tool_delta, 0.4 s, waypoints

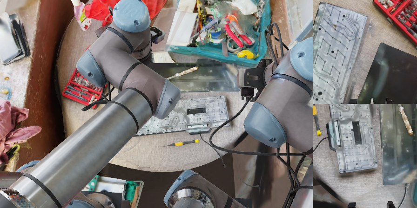R 256 722 267, 1 98 17, 5 -17 98, 38. L -65 801 358, 0 100 0, -38 0 93, 35. Camera 976, -2 95 31, 100 2 0

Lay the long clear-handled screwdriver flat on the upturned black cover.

R500500500500500500499 L521498491500500500501
